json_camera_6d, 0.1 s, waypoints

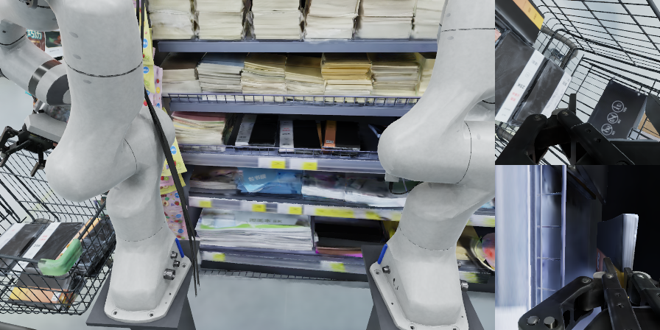R 479 -88 1140, -9 -32 94, -2 -94 -33, 10. L -604 11 916, -58 80 13, -64 -35 -69, 69. Camera 700, -5 -81 -59
{"right": {"position": [0.479, -0.088, 1.140], "rotation": [-0.995, 0.052, -0.080, -0.023, -0.945, -0.327], "gripper": 0.010}, "left": {"position": [-0.604, 0.011, 0.916], "rotation": [0.509, 0.484, -0.712, -0.635, -0.347, -0.690], "gripper": 0.069}}

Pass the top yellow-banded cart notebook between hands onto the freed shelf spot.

{"right": {"position": [0.478, -0.091, 1.157], "rotation": [-0.996, 0.016, -0.082, 0.007, -0.960, -0.281], "gripper": 0.000}, "left": {"position": [-0.604, 0.011, 0.916], "rotation": [0.509, 0.483, -0.712, -0.632, -0.352, -0.690], "gripper": 0.069}}
